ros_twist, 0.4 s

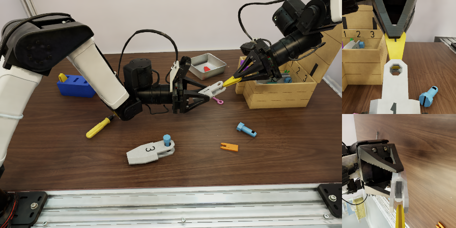R 280 -167 143, -5 83 -55, 3 -55 -84, 8. L 279 -75 91, -1 -100 -2, -100 1 0, 43. Camera -215 10 454, 75 1 -66, -1 -100 -3

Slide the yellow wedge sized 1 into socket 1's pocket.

right_twist: {linear: {x: -0.001, y: 0.001, z: 0.001}, angular: {x: 0.00, y: 0.00, z: 0.00}}
right_gripper: {position: 0.000}
left_twist: {linear: {x: 0.000, y: 0.000, z: 0.000}, angular: {x: 0.00, y: 0.00, z: 0.00}}
left_gripper: {position: 0.000}
